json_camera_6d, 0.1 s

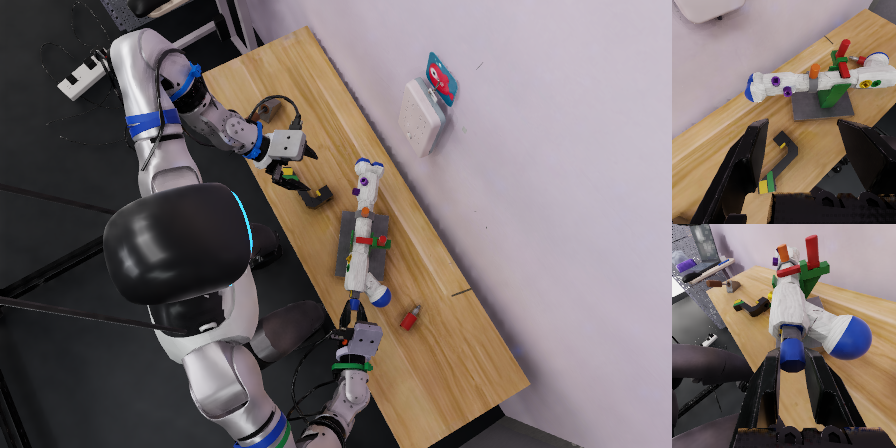R 35 161 952, 4 -83 56, 96 18 21, 19. L -51 -98 918, 76 32 57, -21 94 -25, 60. Camera 1067, 0 -27 -96
{"right": {"position": [0.035, 0.161, 0.952], "rotation": [0.279, -0.529, -0.802, 0.960, 0.184, 0.213], "gripper": 0.019}, "left": {"position": [-0.051, -0.098, 0.918], "rotation": [0.619, -0.074, -0.782, -0.208, 0.945, -0.254], "gripper": 0.060}}

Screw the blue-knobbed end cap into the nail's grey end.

{"right": {"position": [0.039, 0.160, 0.949], "rotation": [0.633, -0.437, -0.638, 0.771, 0.281, 0.572], "gripper": 0.000}, "left": {"position": [-0.051, -0.098, 0.918], "rotation": [0.619, -0.074, -0.782, -0.208, 0.944, -0.254], "gripper": 0.060}}
